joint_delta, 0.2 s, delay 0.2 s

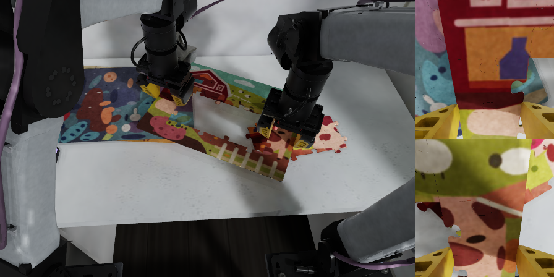R joints 11 88 57 -59 0 38, 243 -183 65, -1 -1 -100, -46 -89 1, 50. L joints -27 122 100 -68 1 0, 363 46 61, -2 0 -100, -44 -90 1, 50. Camera -74 1 539, 56 -6 -83, -7 -100 3

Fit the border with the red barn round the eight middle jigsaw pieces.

R363517519519496239489 L420469475512483297489
